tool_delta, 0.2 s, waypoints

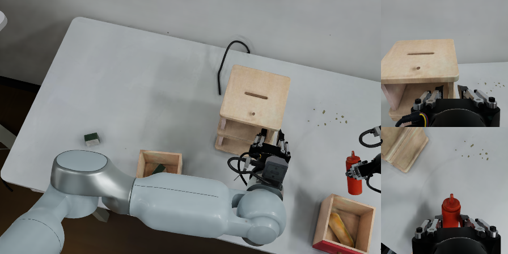R 396 941 299, -13 98 16, 95 7 31, 33. L 203 916 401, 24 49 84, 96 1 -28, 31. Camera 1094, 0 91 41, 100 0 0

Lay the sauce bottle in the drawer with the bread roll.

R474493490502483492467 L496499464500499499501
